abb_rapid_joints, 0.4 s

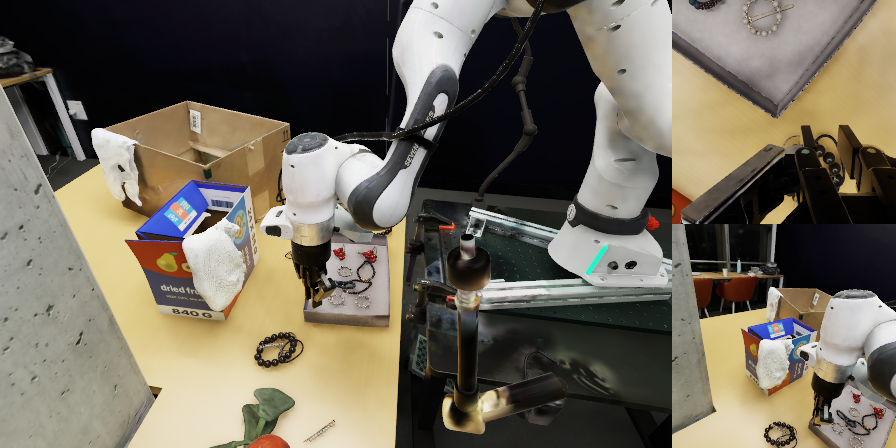R joints 6 39 14 -113 -19 150 -11, 565 216 109, 0 0 -100, -71 71 -1, 24. Camera 404 752 683, 17 -80 -57, -98 -21 0
MoveAbsJ [6.4,39.2,13.8,-112.7,-18.8,150.0,-11.3], vmax, fine, tool0;
g_MoveTo 23.8;

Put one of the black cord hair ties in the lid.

MoveAbsJ [8.4,45.2,16.2,-103.5,-20.8,145.4,-18.8], vmax, fine, tool0;
g_MoveTo 23.5;
